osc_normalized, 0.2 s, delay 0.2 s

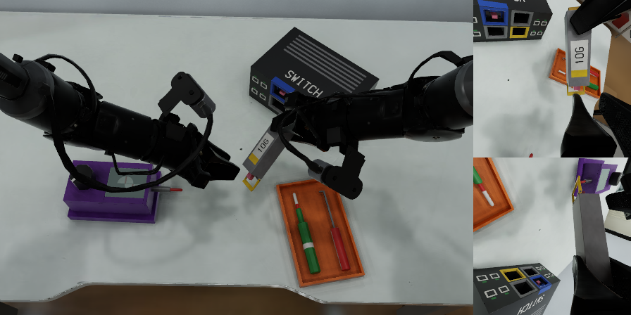R 348 -77 158, 31 67 -68, 4 71 71, 24. L 294 9 146, 3 -78 -63, -82 -38 43, 25. Camera 1 0 707, 48 -1 -88, 0 -100 1

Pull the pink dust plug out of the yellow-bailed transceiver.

[0.002, 0.001, 0.001, 0.000, 0.000, 0.000, 1.00, 0.000, -0.003, -0.007, 0.000, 0.004, 0.004, 0.51]
